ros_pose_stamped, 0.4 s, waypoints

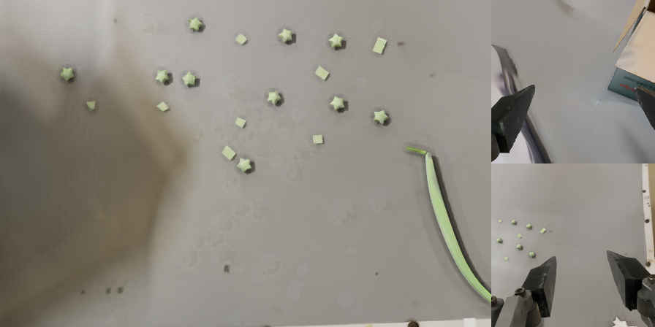R 301 -442 233, 71 27 -65, 34 -94 -1, 49. L 289 580 254, 71 -39 -59, -47 -88 1, 88. Camera 146 -197 857, 21 8 -97, 3 -100 -8
right_pose: {position: {x: 0.3012, y: -0.4421, z: 0.2325}, orientation: {x: -0.895, y: -0.154, z: -0.410, w: 0.077}}
right_gripper: {position: 0.0488}
left_pose: {position: {x: 0.2889, y: 0.5805, z: 0.2544}, orientation: {x: 0.866, y: -0.214, z: 0.437, w: 0.116}}
left_gripper: {position: 0.0882}

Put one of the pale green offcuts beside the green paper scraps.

right_pose: {position: {x: 0.3352, y: -0.3127, z: 0.1398}, orientation: {x: -0.975, y: -0.103, z: -0.193, w: 0.041}}
right_gripper: {position: 0.0189}
